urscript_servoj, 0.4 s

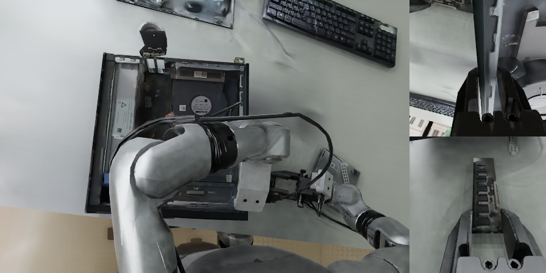R joints -19 -68 83 28 67 -58 52, 181 -179 29, 28 88 -39, 95 -31 -4, 30. L joints -110 27 -95 0 -7 -12 -61, 244 -60 142, 13 -22 -97, 10 97 -21, 19. Camera 152 200 700, 19 -31 -93, -6 -95 30
servoj([-0.3257, -1.1913, 1.4535, 0.4943, 1.1726, -1.0122, 0.9113]) # right
rq_move(163) # right
servoj([-1.9247, 0.4717, -1.6630, -0.0041, -0.1263, -0.2171, -1.0727]) # left
rq_move(198) # left

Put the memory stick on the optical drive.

servoj([-0.0493, -1.2883, 1.3516, 0.4783, 1.3554, -1.1488, 0.8371]) # right
rq_move(184) # right
rq_move(255) # left
